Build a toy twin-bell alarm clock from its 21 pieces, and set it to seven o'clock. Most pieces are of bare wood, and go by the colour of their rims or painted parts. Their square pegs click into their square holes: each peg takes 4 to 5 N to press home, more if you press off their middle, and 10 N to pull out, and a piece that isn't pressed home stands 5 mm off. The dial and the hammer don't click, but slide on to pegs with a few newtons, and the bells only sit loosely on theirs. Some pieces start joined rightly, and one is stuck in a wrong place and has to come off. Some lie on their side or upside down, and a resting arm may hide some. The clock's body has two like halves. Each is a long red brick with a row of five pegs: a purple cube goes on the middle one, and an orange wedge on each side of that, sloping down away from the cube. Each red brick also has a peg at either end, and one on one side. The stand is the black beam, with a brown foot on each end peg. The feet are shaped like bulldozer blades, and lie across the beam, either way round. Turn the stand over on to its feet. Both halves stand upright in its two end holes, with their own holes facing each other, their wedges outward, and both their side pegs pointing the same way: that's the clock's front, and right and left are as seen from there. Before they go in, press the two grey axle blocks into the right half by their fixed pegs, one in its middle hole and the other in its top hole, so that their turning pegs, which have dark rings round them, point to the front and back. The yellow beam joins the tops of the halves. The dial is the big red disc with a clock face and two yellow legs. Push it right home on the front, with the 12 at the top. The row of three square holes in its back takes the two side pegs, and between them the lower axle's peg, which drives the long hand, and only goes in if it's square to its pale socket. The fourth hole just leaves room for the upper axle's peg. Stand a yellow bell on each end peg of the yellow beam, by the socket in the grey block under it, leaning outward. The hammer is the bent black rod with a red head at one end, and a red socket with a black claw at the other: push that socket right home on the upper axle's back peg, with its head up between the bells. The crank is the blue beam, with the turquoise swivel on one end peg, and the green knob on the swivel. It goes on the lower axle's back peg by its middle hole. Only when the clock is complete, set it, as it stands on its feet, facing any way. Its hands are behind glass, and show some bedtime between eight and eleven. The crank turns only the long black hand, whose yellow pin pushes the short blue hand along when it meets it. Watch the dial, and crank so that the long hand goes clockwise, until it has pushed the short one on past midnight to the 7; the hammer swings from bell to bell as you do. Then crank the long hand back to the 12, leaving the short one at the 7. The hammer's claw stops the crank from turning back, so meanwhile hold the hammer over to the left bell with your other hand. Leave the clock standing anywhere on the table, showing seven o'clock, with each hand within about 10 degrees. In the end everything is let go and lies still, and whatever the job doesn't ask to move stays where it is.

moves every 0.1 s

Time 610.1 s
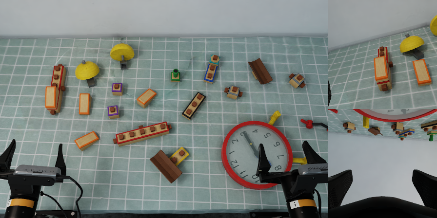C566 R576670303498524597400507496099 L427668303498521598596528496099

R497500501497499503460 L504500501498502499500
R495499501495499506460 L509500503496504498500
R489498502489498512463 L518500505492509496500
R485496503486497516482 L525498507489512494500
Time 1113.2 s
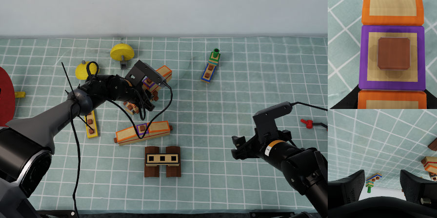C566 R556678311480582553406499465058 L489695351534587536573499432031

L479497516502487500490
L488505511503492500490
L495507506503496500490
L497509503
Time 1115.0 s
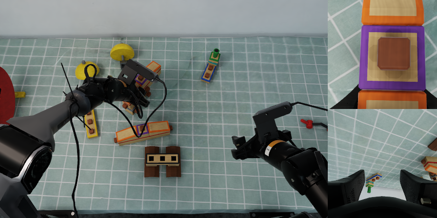C566 R556678311480582553406499465058 L484699355530586542580501441031

hold
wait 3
L502501500499501500490
L502501500
hold
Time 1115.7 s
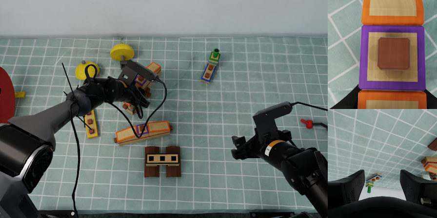C566 R556678311480582553406499465058 L485700355530586541580500440031

L502498500
L502498500
L502498500
L502498500
L502498500
L502498500
L502498500
L501498501
L501498501
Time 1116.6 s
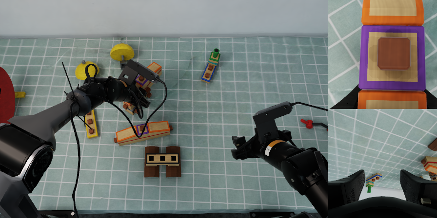C566 R556678311480582553406499465058 L485699355530586540580500440031

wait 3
L499500500
L498501500
L498502500
L498502500
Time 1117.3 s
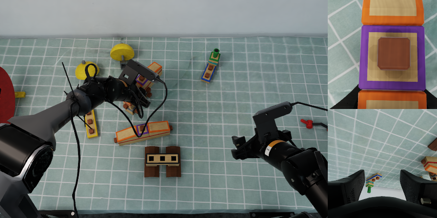C566 R556678311480582553406499465058 L485699355531586540580500439031

L498503500
L498504500
L498505500
L498505500
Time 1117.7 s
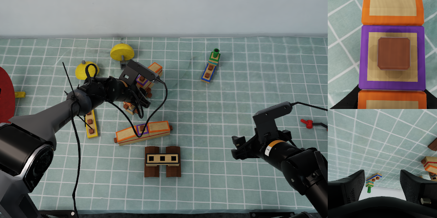C566 R556678311480582553406499465058 L485700355531586540579500439031

L498505500
L497506500
L496516496498499501490
L494525492496499502490
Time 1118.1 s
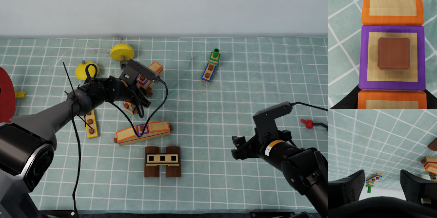C566 R556678311480582553406499465058 L486700355531586541580500439031

L492533487493500503490
L489540482490500505490
L488548477487500506490
L486554472484500507490
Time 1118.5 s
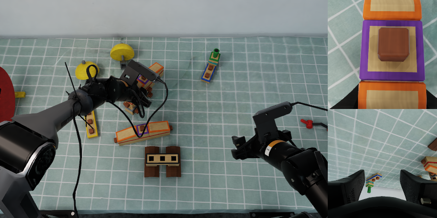C566 R556678311480582553406499465058 L486701356532585542579500439031

L486551472484500507490
L486546473485500507490
L486546473485500507490
L486546473485500507490
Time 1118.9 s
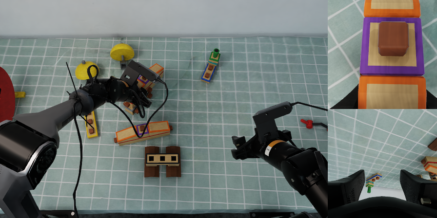C566 R556678311480582553406499465058 L486702356532585542580500439031

L489531481490500504490
L492516488495499502490
L494508493497500502490
L497500496499499500490
L496502496
L496503495
L496503495
L496503495
L496503495
L496503495
L497503496
L497503497
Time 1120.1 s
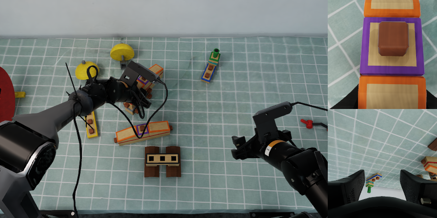C566 R556678311480582553406499465058 L486702356531585542580500439031

L498503498
L498502498
L498502498
L498502498
L498502498
L498502498
L498502498
L498502498
L498502498
L499502499
L499502499
L499502499
L499502499
L499502499
L499502499
L499502499
L499502499
L497512494501500499490
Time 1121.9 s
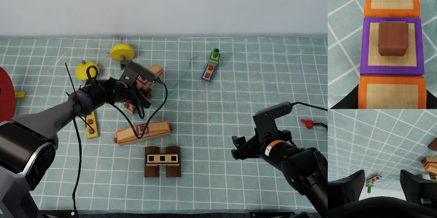C566 R556678311480582553406499465058 L486702355532585542580500440031

L496521489
L495531484497501501490
L493541479492501503490
L491550474487501505490
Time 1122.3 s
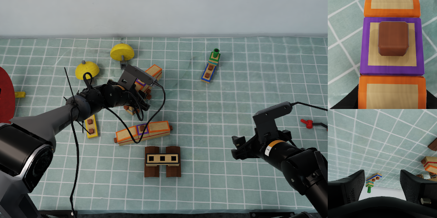C566 R556678311480582553406499465058 L485702355534582546580500440031

L490559470484502507490
L490557471484502507490
L491552472485502507490
L491552472485502507490
